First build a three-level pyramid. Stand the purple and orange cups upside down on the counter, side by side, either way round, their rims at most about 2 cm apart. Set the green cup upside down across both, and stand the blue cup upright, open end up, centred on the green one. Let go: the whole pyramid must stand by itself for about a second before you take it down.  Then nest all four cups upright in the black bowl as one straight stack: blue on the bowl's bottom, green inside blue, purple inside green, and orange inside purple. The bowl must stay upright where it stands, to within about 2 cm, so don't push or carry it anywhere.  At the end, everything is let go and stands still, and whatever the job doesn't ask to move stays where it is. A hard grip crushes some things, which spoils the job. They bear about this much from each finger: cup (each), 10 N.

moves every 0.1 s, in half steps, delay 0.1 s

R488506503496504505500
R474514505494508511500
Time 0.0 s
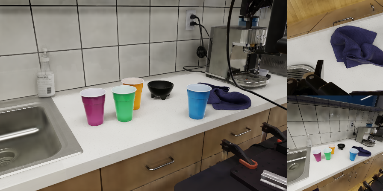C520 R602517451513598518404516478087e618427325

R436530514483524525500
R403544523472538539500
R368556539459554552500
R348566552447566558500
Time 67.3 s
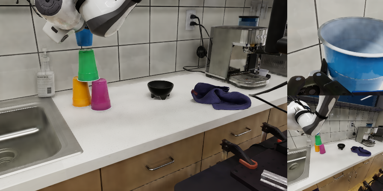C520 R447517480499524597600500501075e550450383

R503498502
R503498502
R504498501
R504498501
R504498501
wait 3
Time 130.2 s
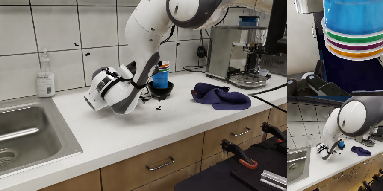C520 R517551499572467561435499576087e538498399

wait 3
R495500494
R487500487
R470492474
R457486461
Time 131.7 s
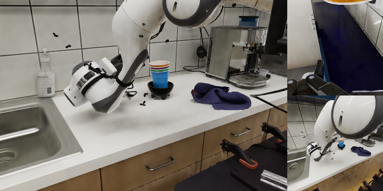C520 R503541487571466562434499575087e533497392

R506492499
R506494499
R506494499
R506494499
R506494499
R504494501
R504496501
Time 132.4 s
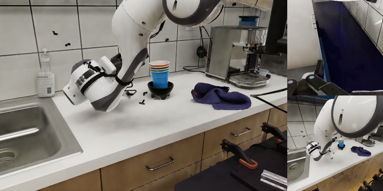C520 R503540486571466561434499575087e533496392

R504498501
R504500501
hold
hold
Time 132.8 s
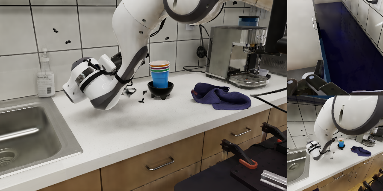C520 R503540486572467561435499576087e534495392

hold
hold
hold
hold
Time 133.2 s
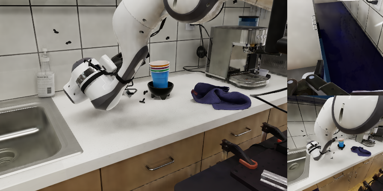C520 R503540486572467561435500576087e534495392

hold
hold
hold
hold
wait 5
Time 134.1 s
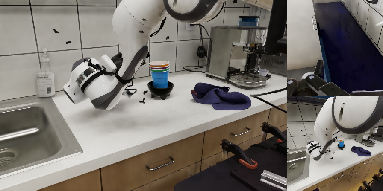C520 R503540486572467561435499576087e534495392

hold
hold
hold
hold
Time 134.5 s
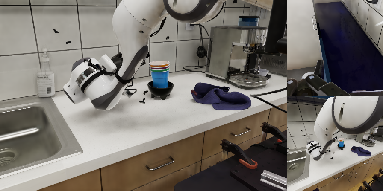C520 R503540486572467561435499576087e534495392

done
